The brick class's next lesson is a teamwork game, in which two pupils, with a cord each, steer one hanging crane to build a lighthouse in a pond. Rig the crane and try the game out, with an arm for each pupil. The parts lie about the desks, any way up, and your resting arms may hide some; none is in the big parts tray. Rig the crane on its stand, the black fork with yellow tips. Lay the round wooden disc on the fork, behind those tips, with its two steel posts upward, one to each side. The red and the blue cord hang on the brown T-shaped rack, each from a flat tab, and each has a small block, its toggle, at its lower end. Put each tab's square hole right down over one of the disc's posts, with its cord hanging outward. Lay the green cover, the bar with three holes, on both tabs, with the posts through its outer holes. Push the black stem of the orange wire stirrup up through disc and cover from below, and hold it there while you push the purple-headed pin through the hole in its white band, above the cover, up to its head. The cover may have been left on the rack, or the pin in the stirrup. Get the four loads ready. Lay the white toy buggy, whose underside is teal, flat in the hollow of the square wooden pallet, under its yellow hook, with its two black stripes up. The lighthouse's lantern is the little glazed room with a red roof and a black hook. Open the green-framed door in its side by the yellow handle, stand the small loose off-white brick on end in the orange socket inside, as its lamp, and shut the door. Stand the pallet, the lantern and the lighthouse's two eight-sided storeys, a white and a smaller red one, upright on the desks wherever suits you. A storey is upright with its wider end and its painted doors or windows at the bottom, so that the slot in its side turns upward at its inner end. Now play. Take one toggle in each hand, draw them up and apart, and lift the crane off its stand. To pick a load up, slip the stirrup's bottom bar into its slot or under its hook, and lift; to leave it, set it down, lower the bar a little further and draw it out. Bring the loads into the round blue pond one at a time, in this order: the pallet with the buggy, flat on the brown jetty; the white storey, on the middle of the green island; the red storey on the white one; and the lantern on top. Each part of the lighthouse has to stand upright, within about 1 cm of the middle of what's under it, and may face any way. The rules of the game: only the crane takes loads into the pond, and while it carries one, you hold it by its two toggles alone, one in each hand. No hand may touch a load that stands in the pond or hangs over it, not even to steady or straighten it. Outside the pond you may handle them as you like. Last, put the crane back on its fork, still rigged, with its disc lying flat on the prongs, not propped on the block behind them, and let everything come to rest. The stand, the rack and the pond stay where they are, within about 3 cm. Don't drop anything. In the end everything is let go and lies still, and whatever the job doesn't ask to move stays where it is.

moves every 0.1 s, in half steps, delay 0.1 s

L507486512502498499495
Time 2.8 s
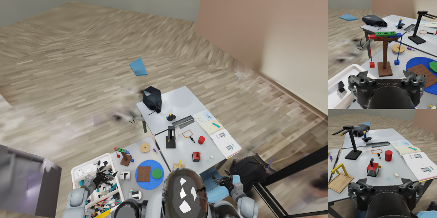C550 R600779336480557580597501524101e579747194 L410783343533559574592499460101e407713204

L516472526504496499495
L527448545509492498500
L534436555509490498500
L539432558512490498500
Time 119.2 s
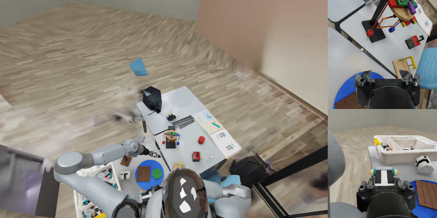C550 R477808298414545479473494596051e624752288 L489788364550586510579459453082e392675308

R543500499 L482520478500510513500
R542496504498500501490 L480520478499510511500
R558492505497502503490 L473524473500516516500
R576500511497504500490e546466458 L469526471500518518500e530458524
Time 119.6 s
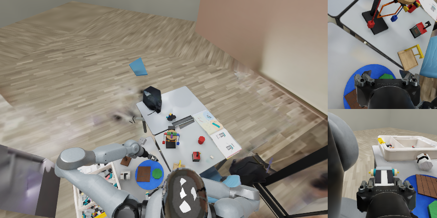C550 R489808299413544478473494596051e631746284 L484792359542590506578467446082e395669311

R544498503e526484469 L482516481499512511500e534450526
R539498510496508501490 L478514482499512511500
R552494520494510502490 L467522475500514516500
R571502527493512498490 L467522472501518517500e539460525
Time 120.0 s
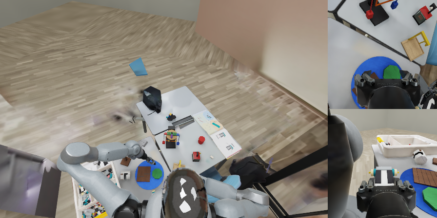C550 R499807303412543481478497598051e638740279 L478796355534594502574475438082e401662316

R541502516496508498490 L482514481500512510500e544452529
R535504524497510500490 L476512483499512511500
R541500538497514500490 L465518476497516515500
R558510553497518497490 L464518475498518517500e546464525
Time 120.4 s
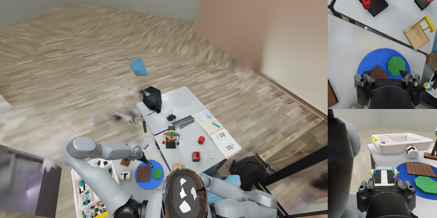C550 R507808308411544487485500599051e642736275 L474799352526597499570481432082e407656319

R535504531499512498490e509488480 L479510484500510510500e549462525
R532508530499512498490e506492479 L477508485499512511500
R537508542499516498490 L468512480499516514500
R550514555499520496490 L465514479500520516500
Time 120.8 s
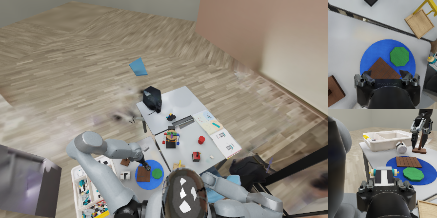C550 R515809316411545496495500600051e645732272 L468801349517598497564487425082e415651323

R532508533499512496490 L477508485499512511500e552472522
R529510533499512496490 L484506490498508507500e557470523
R533510540500516497490 L480504491499510508500
R537512542502516496490 L480506491499508508500
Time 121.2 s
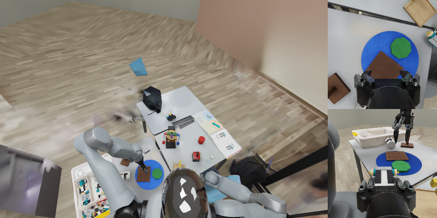C550 R522811325412547505506500600051e646729271 L464802346510599495559490420082e423647327

R528510531500512497490 L487504493499506506500
R518506522499508498490 L491504495499504506500e533486512
R517506517500506497490 L493502495e536486512
R515504516500506497490e500502487
